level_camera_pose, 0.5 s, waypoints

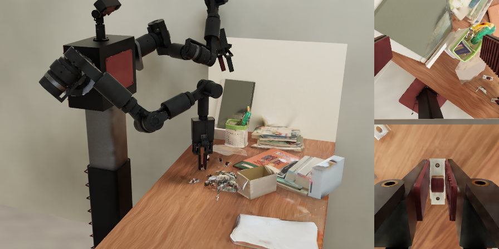R 66 836 1766, -1 100 -1, -97 -1 -23, 15. L 206 518 2202, 28 96 -8, 34 -17 -93, 86. Camera 860, 0 34 94, 100 0 0
R516709692499600499403499477015 L551629801528596492534483407086

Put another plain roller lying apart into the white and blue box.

R517699692500600499403499477009
